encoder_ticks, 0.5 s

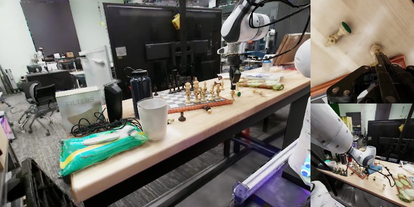R joints -18 -17 -5 -153 0 137 -69, 374 -154 72, 0 0 -100, -72 70 0, 7. Camera -70 582 273, 82 -48 -31, -53 -84 -9
1848,1855,1987,311,2045,3606,1267,7

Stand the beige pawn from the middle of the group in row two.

1846,1799,1990,346,2040,3514,1274,0
